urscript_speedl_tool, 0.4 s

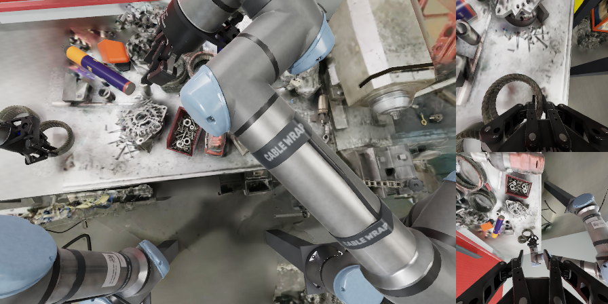R -136 439 259, -63 76 -14, 0 -18 -98, 48. L -566 836 174, 23 97 -9, 24 -14 -96, 18. Camera 922, 4 98 21, 100 -5 0

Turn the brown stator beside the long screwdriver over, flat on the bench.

speedl(in_tool([0.000, 0.000, 0.000, 0.00, 0.00, 0.00]), a=5) # right
rq_move(116) # right
speedl(in_tool([-0.015, -0.006, 0.053, 0.12, 0.20, 0.02]), a=5) # left
rq_move(254) # left
